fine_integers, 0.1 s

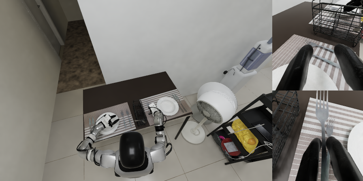R 400 -190 92, 75 17 -64, 36 -92 17, 6. L 334 123 131, 57 -77 -28, -81 -59 0, 31. Camera -123 -26 1061, 62 -4 -79, -9 -100 -3
39971,-18955,9198,27766,6353,13251,617,33420,12346,13138,19187,-9717,14445,3090

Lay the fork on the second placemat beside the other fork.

40286,-18582,7771,28399,5724,12707,0,33414,12377,13161,18914,-9549,14646,3210
